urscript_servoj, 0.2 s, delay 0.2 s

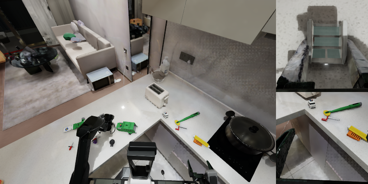R joints 0 1 0 0 1 1, 132 -329 216, 98 2 -18, 2 -100 -1, 101. L joints -11 129 -60 -18 29 -36, 456 322 13, 53 36 -77, 55 -83 -1, 50. Camera -50 2 966, 70 3 -72, 4 -100 0
servoj([0.0032, 0.0116, 0.0024, 0.0042, 0.0165, 0.0092]) # right
rq_move(0) # right
servoj([-0.1908, 2.2521, -1.0548, -0.3111, 0.5099, -0.6257]) # left
rq_move(129) # left

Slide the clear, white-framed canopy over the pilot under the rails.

servoj([-0.1824, 2.1044, -1.2310, 0.1260, 0.3303, -0.7084]) # left
rq_move(178) # left
